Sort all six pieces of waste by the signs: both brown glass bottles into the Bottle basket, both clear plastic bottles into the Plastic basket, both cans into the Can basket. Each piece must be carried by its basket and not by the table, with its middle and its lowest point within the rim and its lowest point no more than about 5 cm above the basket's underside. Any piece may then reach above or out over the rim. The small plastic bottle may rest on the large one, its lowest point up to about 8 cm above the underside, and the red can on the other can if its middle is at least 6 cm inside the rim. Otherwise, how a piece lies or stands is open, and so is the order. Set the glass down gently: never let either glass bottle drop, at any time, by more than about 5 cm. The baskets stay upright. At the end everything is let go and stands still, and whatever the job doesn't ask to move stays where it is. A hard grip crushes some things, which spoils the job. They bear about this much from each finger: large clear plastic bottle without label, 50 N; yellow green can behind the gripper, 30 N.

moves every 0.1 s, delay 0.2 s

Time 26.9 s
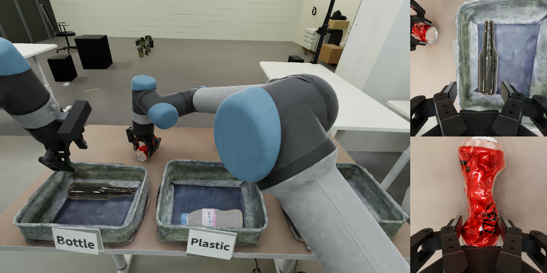C534 R438632412484599506593517468049 L415592356501595531499531405061

R501481500500500500460
R501457500
R500433501
R501410501
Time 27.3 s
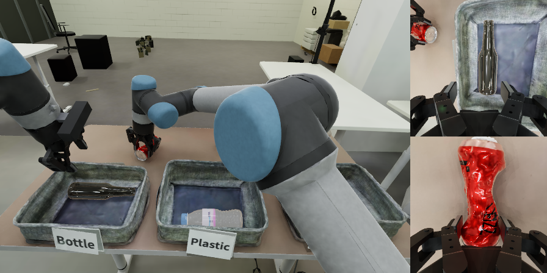C534 R438631412484599505593517468048 L415592356501595531498531405061

R502394500
R520392493
R537395486501499500490
R562416477501497499490
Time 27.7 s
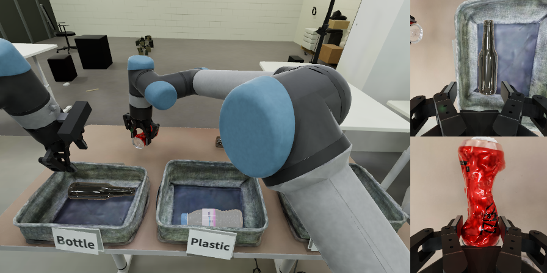C534 R438613412484599505593516467048 L415592356501595531498531405061

R581436469501496498490
R595459463500496498490
R604476459500495497490
R608486457500495497490
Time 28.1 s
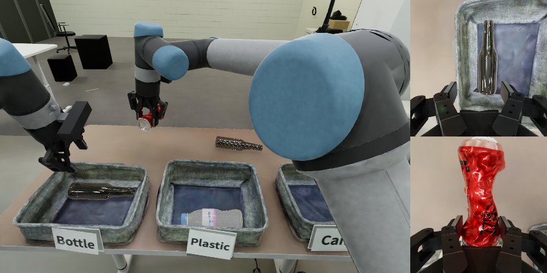C534 R450593407485599505594516469048 L415592356501595531498531405061

R611492456500495497490
R612495456501495497490
R612497456501495497490
R612498455501495497490
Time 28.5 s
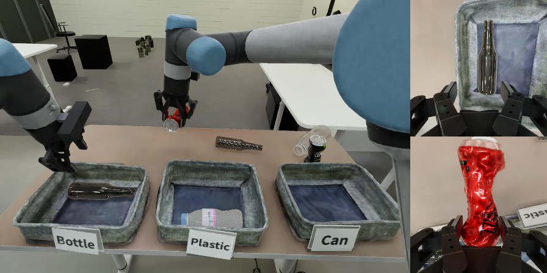C534 R476588398487599504595513473048 L415592356501595531498531405061

R612499455500495497490
R611499455500495497490
R611499455500496497490
R611499455500496497490
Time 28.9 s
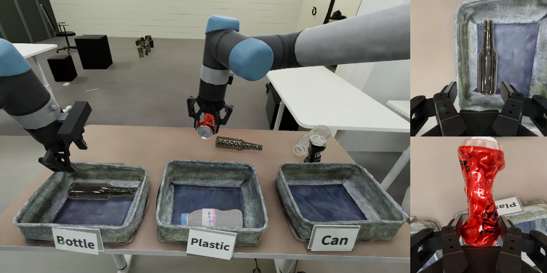C534 R502588388490599503597511477048 L415592356501595531498531405061

R611499455500495497490
R611500455500495497490
R611500455500495496490
R611501454500495496490
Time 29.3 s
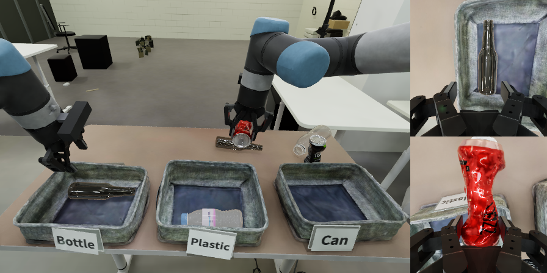C534 R529588377492600502598508481048 L415592356501595531498531405061

R610501454499495496490
R610501454499495497490
R610501454499495497490
R610502454499495497490
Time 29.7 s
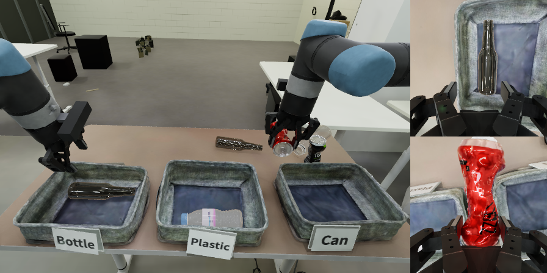C534 R556587367495600502599506485048 L415592356501595531498531405061

R609504454499495497490
R600510457499496497490
R592516460499496497490
R577530466499497497490
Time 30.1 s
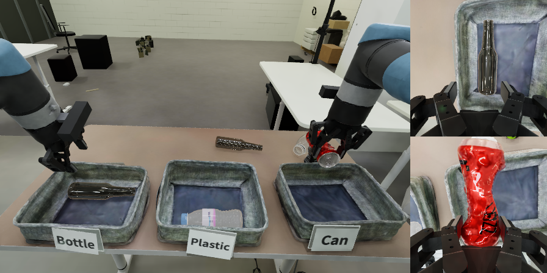C534 R583588357497600501599503489048 L415592356501595531498531405061

R565542471500497498490
R545556479
R530567485
R517574490
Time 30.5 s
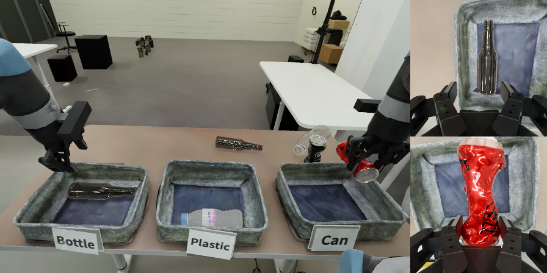C534 R602594349499600500600501492048 L415592356501595531498531405061

R508579494
R504577496
R501574497
R500562497
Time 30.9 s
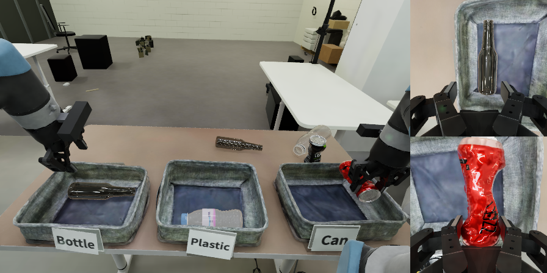C534 R608610347499600501600501493049 L415592356501595531498531405061

R500551497
R499534497
R500521497
R500512497
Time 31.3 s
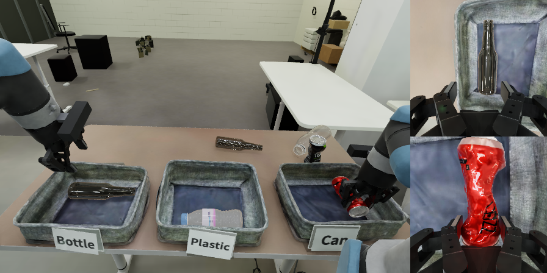C534 R608626347499600501600501493049 L415592356501595531498531405061

R500506498
R500503498
R500502498
R500501498
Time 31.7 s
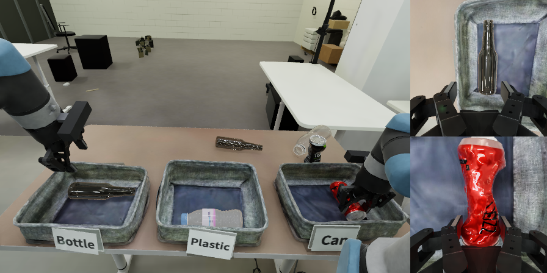C534 R608630346499600501600501493049 L415592356501595531498531405061

hold
hold
hold
hold
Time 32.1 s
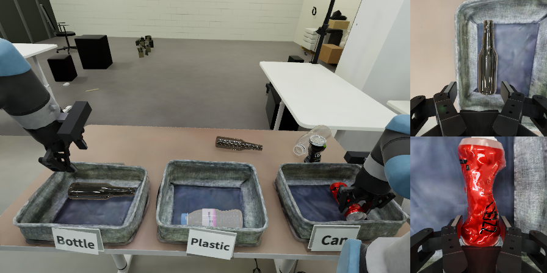C534 R608630346499600500600501493049 L415592356501595531498531405061

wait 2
R500499501500500500518 L509501506
R500499500500500500518 L518502511499501501500
R500499500500500500518 L539505525497502501500
R500499501500500500518 L558507537495503501500
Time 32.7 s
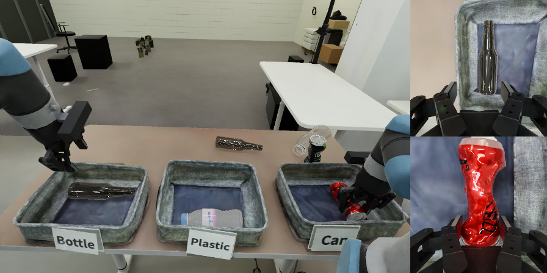C534 R608630346499600501600501493049 L416592356501595531498531405061

R500490501500500500513 L576510548494503501500
R500481501 L589512556493504501500
R500456502 L597513561493504502500
R500435503 L601514563492505502500
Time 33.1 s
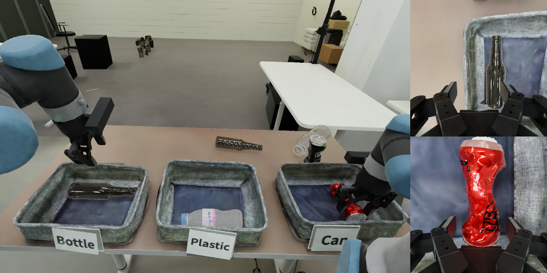C534 R608629346499600500600501493066 L427593364501596528496528404061

R503424522500505499500 L603515564492505502500
R505419541500510499500 L604515564492505501500
R509434565500516499500 L604516564492505501500
R511450584500520500500 L604517564492505501500
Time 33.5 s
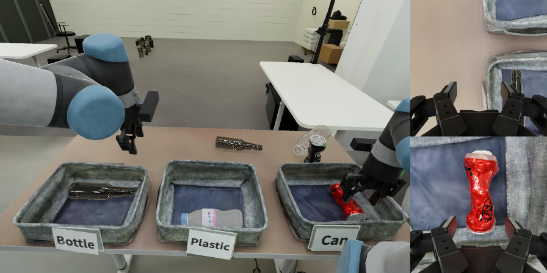C534 R608617348499600500600501491066 L451595380500598522493522403061

R513469598500523500500 L604518564491505501500
R514483606500524500500 L604519563491505501500
R514494610500525500500 L604522563491505501500
R514500612500526500500 L603524562491506501500
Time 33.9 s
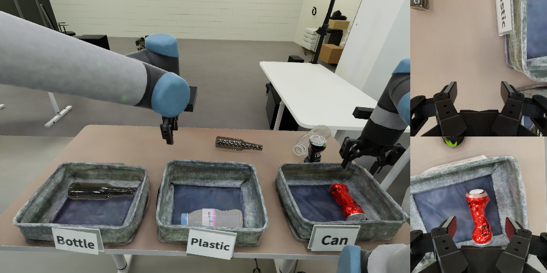C534 R611603365500600500597500476066 L475598396501599515489515402061

R514505613500526500500 L602528562492506501500
R515508614500526500500 L601532561492506501500
R514513613500526500500 L597536558492505501500
R514517613500526500500 L593540555492505501500
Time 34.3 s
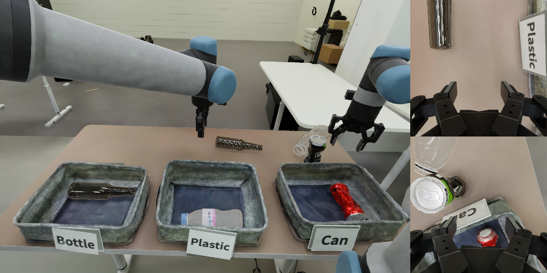C534 R615602392500600500590500456066 L500603411501600508485508402061

R514523608500525500500 L577536545493504501500
R513528603500524500500 L563532536495503501500
R510528585500520500500 L542524522496502501500
R508526568500516500500 L526517512
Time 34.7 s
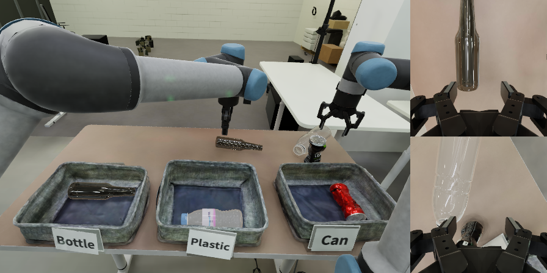C534 R619605419500600500578500438066 L522610426500600502481502402061

R504519545500511500500 L515511505
R502513527500506500500 L508508501
R500508515500503500500 L505506499
R499505508 L503505498
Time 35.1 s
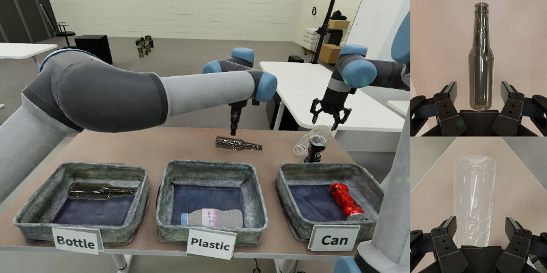C534 R622610436500600501568500427066 L530614430500600500480500402061

R499504504 L502504497
R499503502 L501503498
R499503501 L500502498
R499502501
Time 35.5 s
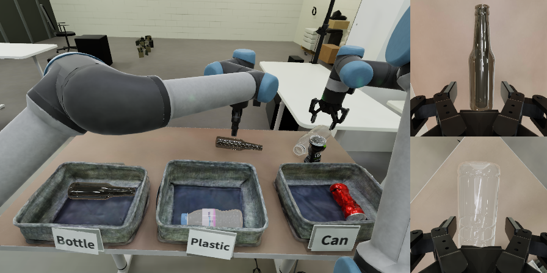C534 R622611438500600501567500426066 L530615430500600500480500402061

hold
hold
hold
L500498501
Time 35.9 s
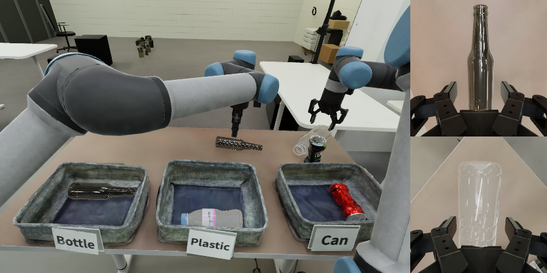C534 R621612439500600500567500426066 L531616430499600499480499402061

L500497501
L500497501
L500497501
L500497501
L500497501
L500498501
hold
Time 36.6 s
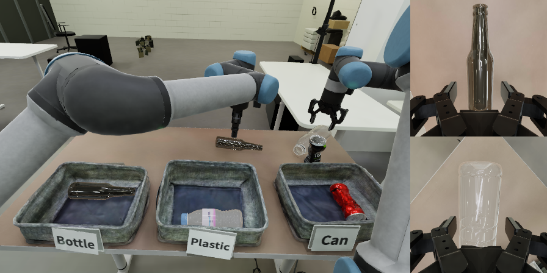C534 R621612439500600500567500426066 L531616430499600499480499402061

hold
hold
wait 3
R497504498500501500519 L501508498500500500515
R494509496500502500519 L502515497500500500515
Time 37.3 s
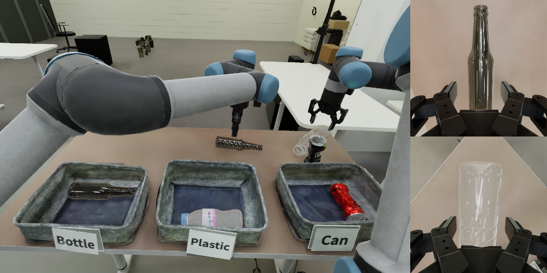C534 R621612439500600500567500426066 L531615430500600500480500402061

R493515496500503500519 L503525496500500500515
R493520496499503500519 L503532495500500500515
R494524497499502500505 L503538496
R496527498 L502542496
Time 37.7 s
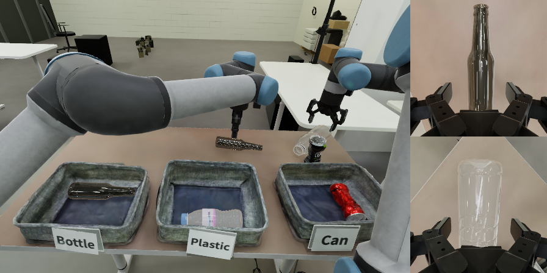C534 R621614438500600501566500425082 L531617430500600500480500402075

R497530498 L502544496
R498531498 L501543497
R498532498 L501535497
R498533498 L501526497
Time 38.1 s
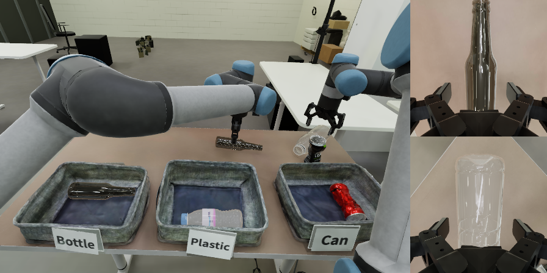C534 R620618438500600501565500424085 L531625429500600500480500402076

R498532498 L501518497
R498531498 L501513497
R498525499 L501510497
R498518499 L500506497
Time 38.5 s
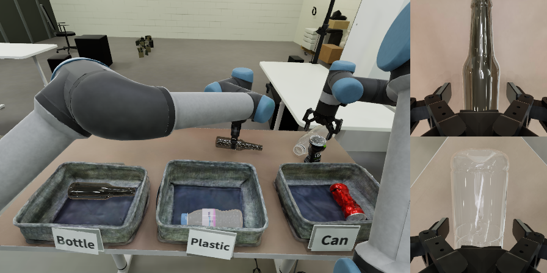C534 R620625438500600501565500424085 L531630429500600500480500402076

R498513499 L500503498
R498509498
R498507498 L500498500
R498506498 L500497501
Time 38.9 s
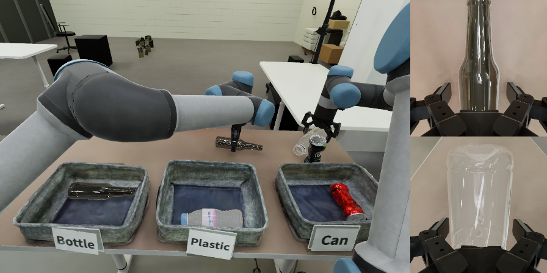C534 R620629438500600501565500424085 L531633429500600500480500402076

R498505498 L500497501
R498504499 L500497501
R499502499 L500497501
L500497501
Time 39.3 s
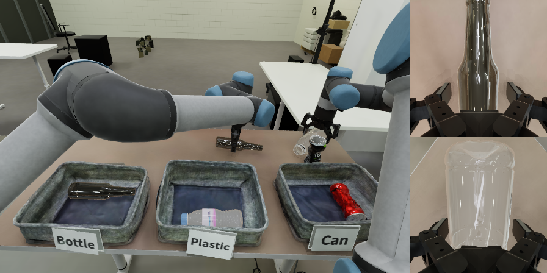C534 R620630438500600500565500424085 L531633428500600499480499402076

L500497501
L500498501
L500498501
L500498501
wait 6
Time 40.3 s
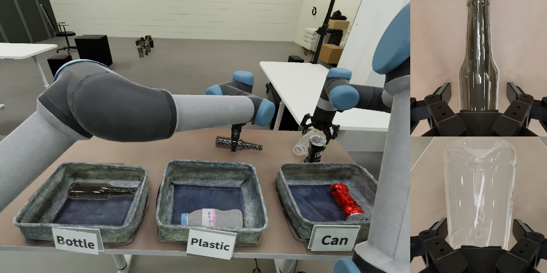C534 R619630438500600500565500424085 L532633429500600500480500402076

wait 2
R500499500501500500460 L500500500500500500460
R500499500501500500460 L500500500500500500460
R500499500501500500460 L500500500500500500460
hold
R500500500500500500460 L500500500500500500460
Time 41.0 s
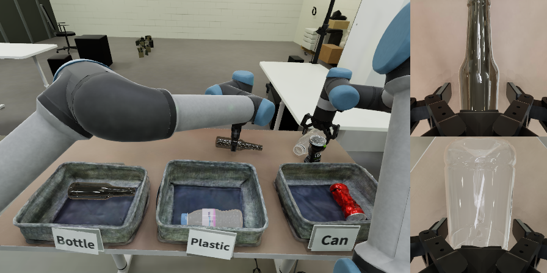C534 R619630438500600500565500424079 L532632429500600500480500402068

R500500500500500500460 L500500500500500500460
R500491500500500500460 L500490500500500500460
R500482500 L500481500500500500460
R500458500 L500456500
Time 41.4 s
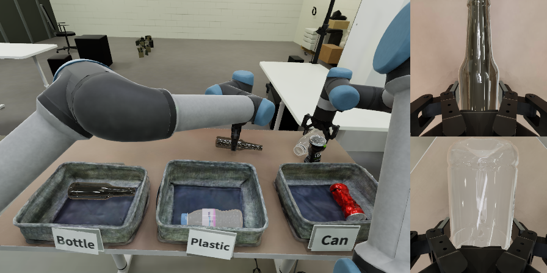C534 R619630438500600500565500424074 L532632429500600500480500402049

R501437501 L500434500
R498415499 L493415494
R495400497500501500490 L485402489
R479401485502504500490 L464410474500498500490
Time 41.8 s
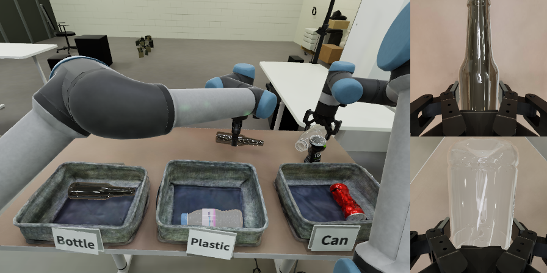C534 R619622437500600500565500424074 L531624429500600500480499402049

R463406474503507500490 L446422461
R443427460505510501490 L428446448500496500490
R428447449506512501490 L416466439500496500490
R418468440506514501490 L408482433500495500490
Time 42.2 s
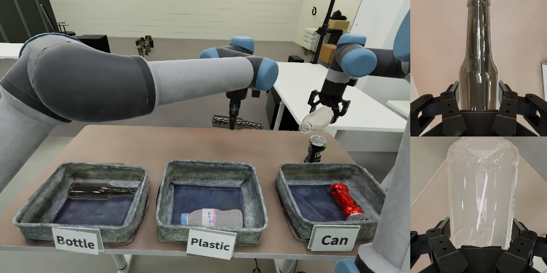C534 R616599435500600501563501422074 L525602424500600500480500402049

R412483436507515501490 L404492430500495500490
R409492433507516501490 L402498429500495500490
R408497432507516502490 L402501428500495500490
R407499432507516502490 L402502428500495500490
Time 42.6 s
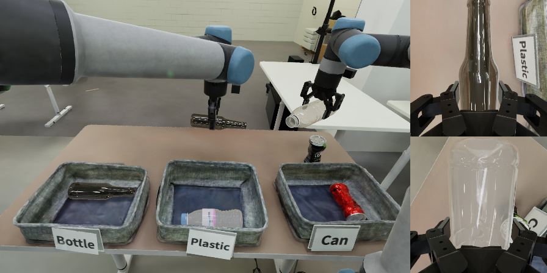C534 R597589421500600507554506416074 L504595409500600500484500401049

R407500431507516502490 L402502428500495500490
R407501431507516502490 L402502428500495500490
R408501431507516503490 L402503429500495500490
R408501431507516503490 L402503429500495500490
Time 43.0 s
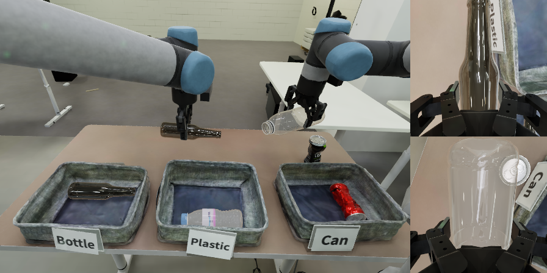C534 R575588405500599513542512410074 L480595392500600500488500401049

R408501431507516503490 L402503429500495500490
R408501431507516503490 L403503429500495500490
R408501431507516503490 L403503429500495500490
R409501431507516504490 L404508429500495500490
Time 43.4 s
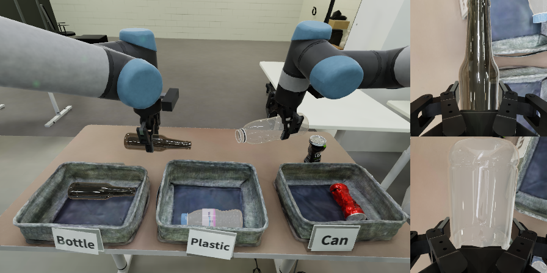C534 R553588389500598519529518406074 L457595375500600500492500400049

R409502431507516504490 L405512430500496500490
R412509435507515504490 L413529436500496500490
R415516439507514504490 L421544441500497500490
R427535450506512504490 L440566455
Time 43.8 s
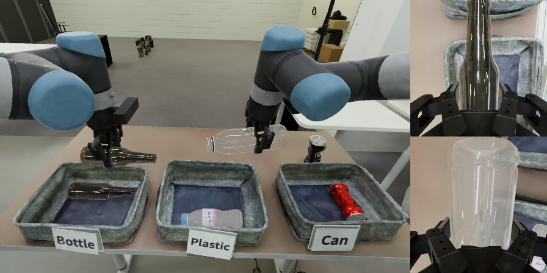C534 R531589373500597524516524404074 L434595358500600500496500400049

R438552461505510503490 L458582468
R456570477503507502490 L474585480
R472583491502505501490 L485584488
R484584500 L492569493
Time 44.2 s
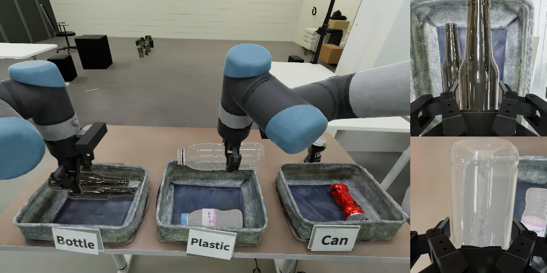C534 R512595361499595530505530405074 L418609347500600500498500400049

R492581505 L495556495
R496567506 L497538497
R498554505 L498524497
R500537503 L498514498
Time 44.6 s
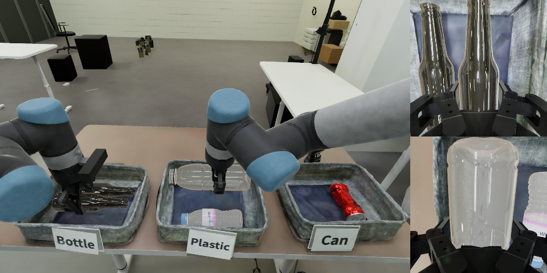C534 R507614360499595531502531405074 L416626345501600501498501400049

R500524502 L499508498
R501514501 L499505498
R501508501 L499503498
R501505500 L499503499
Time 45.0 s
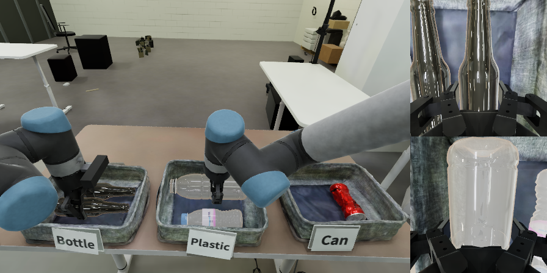C534 R507624361499595531501531405074 L415630345501600501498501400049

R501504500 L499502499
R501503500
R500502500
hold
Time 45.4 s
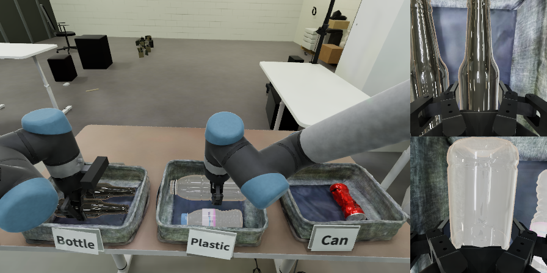C534 R507625361499595531501531405074 L415631345500600500498500400049

hold
hold
hold
hold
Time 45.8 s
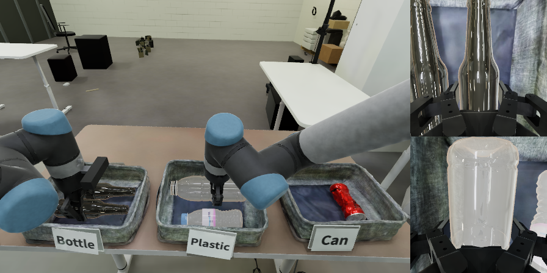C534 R507626361500595531501531405074 L415631345500600500498500400049

R499499500500500500514 L500499500500499500514
R499499500500500500511 L500499500500499500512
R499499500500500500511 L500499500500499500512
R499498500500500500511 L501498500500500500512
R500489499500500500508 L501488501500500500509
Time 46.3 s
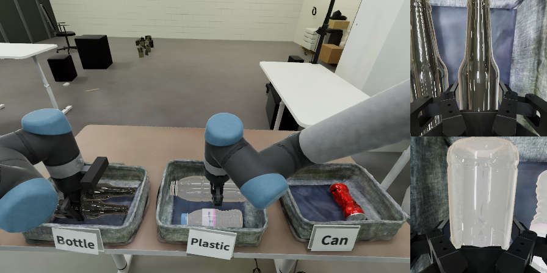C534 R507626361500595531501531405075 L415631344500600500498500400050

R500480497 L501478501
R500457493 L501451501
R500437490 L501428500
R500420487 L500409500
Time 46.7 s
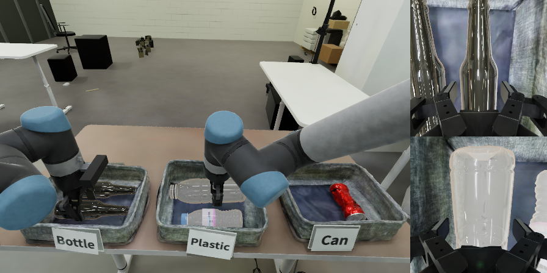C534 R507624361500595531501530405085 L415628345500600500498500400061

R500409485 L500396499
R501418486 L499406499
R501429488 L499420499
R501451492 L499445498
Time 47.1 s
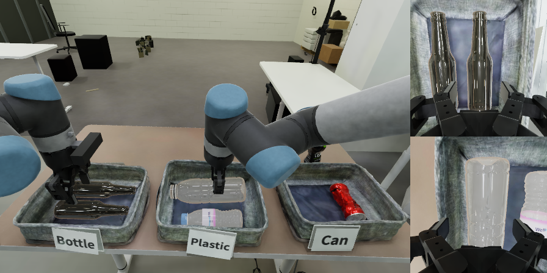C534 R507607358500595530501530405085 L415609345500600500498500400061

R501469495 L499466499
R500483497 L500482499
R500492498 L500491500
R500496499 L501496500
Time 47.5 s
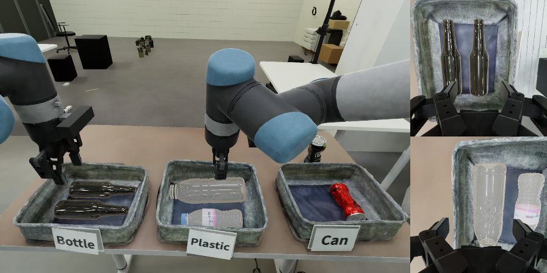C534 R507593356500595530501530405085 L415594345500600500498500400061

hold
hold
R500503501
R500503501
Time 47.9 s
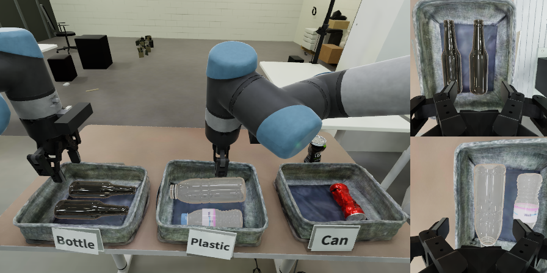C534 R507591356500595531501531405085 L415592345500600500498500400061

R500503501
R500504500
R500504500
R501503499
